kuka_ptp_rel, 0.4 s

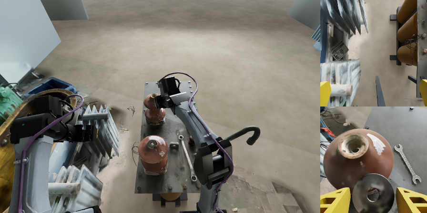R joints 18 108 105 -40 0 2, 498 -72 259, 70 22 -68, 28 -96 -2, 45. L joints 13 77 96 -82 6 11, 276 274 304, 46 -1 -89, 0 -100 1, 93. Camera -66 -51 829, 68 -1 -74, -3 -100 -2

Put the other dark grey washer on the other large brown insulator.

R: PTP_REL {A1 0.40, A2 1.52, A3 2.56, A4 -0.94, A5 -0.64, A6 -0.54}
R: GRIP(40.0)
